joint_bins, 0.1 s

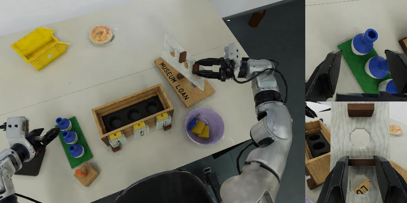R joints -55 -65 40 57 69 -11 85, 360 -239 185, 49 85 -18, 87 -49 1, 32. L joints -35 60 1 11 -44 64 -38, 358 251 91, 62 -45 -65, -38 -89 26, 55. Camera 82 8 688, 40 -14 -91, -34 -94 0

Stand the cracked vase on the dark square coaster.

128 128 128 128 128 128 128 0 114 127 114 127 135 132 129 137
